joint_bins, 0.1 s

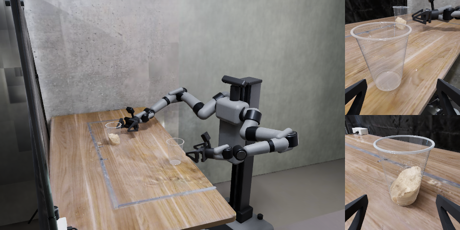R joints 32 109 35 -110 100 -13 -16, 612 -375 71, 93 36 -13, 36 -93 -1, 89. L joints 47 103 63 -133 93 -3 -38, 474 123 77, 39 -91 -12, -92 -40 2, 89. Torso joints 489. Base. Camera 1457 1269 827, -56 -75 -34, -80 60 0

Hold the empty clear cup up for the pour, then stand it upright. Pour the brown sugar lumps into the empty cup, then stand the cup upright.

128 128 128 128 128 128 128 252 121 125 116 126 125 128 128 252 128 128 128 128
